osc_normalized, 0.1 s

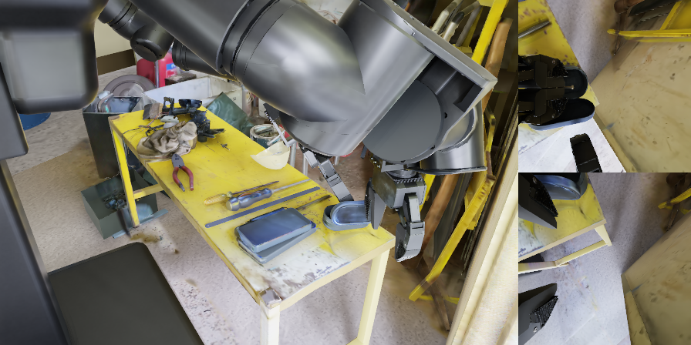R 417 -327 47, 1 0 -100, -37 -93 0, 81. L 455 -186 52, 32 -47 -82, -51 -82 27, 1. Camera -86 -667 535, 47 72 -51, 84 -55 0

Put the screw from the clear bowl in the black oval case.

[0.000, 0.000, 0.000, 0.000, 0.000, 0.000, -0.99, 0.001, -0.003, 0.000, 0.000, 0.005, -0.002, 0.65]
